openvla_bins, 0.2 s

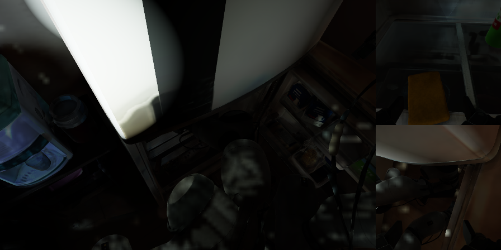R 405 -162 558, -56 67 49, 48 -22 85, 89. L -21 -34 1000, -42 -24 87, 82 -51 26, 89. Camera 906, 0 -49 -87

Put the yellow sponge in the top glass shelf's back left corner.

128 128 128 128 128 128 255 128 132 126 128 127 124 253
